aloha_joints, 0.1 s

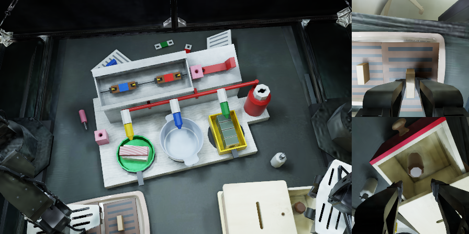R joints 46 -11 33 0 67 -103, -201 -271 129, 1 0 -100, -87 49 -1, 36. L joints -43 -2 40 -6 46 42, -216 257 62, -14 -3 -99, -14 99 -1, 12. Camera -283 18 805, 42 0 -91, -5 -100 -2
[-0.755, -0.039, 0.690, -0.113, 0.795, 0.733, 0.19, 0.809, -0.191, 0.571, -0.007, 1.173, -1.793, 0.58]

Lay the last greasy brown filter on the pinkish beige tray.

[-0.759, -0.008, 0.716, -0.122, 0.742, 0.742, 0.00, 0.809, -0.191, 0.571, -0.007, 1.173, -1.793, 0.57]
